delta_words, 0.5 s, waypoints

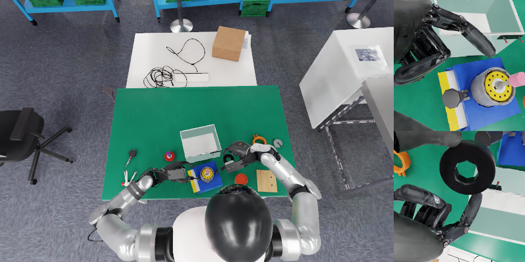R 151 1040 313, -31 92 -25, -60 1 80, 55, tips 36 124 123, 46 157 149, 30 99 79, 7 105 80, -18 110 73. L -58 1033 240, 80 42 -44, -28 -39 -88, 78, tips 92 -97 125, 94 -157 139, 48 -91 76, 27 -99 79, 11 -103 74. Camera 1287, -2 91 42, 100 2 0

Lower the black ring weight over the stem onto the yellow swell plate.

R left 110 down 21 near 49 tipaway 1 ccw 25 tipleft 1 close 44t500500500 L right 0 open 5t500499500i500500500
